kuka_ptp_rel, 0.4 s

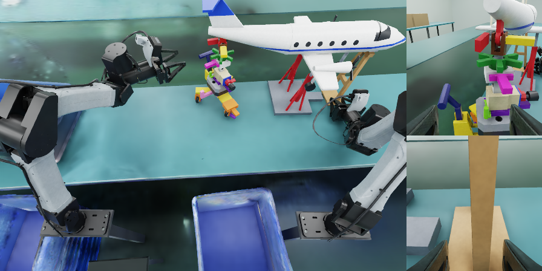R joints -27 129 45 70 -30 -7, 470 -542 32, 98 8 -20, 8 -100 -1, 46. L joints -23 114 73 42 40 0, 471 89 241, 47 -89 0, -89 -47 -1, 59. Camera -85 -3 714, 49 1 -87, 1 -100 -1

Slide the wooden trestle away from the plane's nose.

R: PTP_REL {A1 -0.19, A2 0.01, A3 0.20, A4 -0.48, A5 -0.51, A6 0.17}
R: GRIP(46.4)
L: GRIP(60.3)
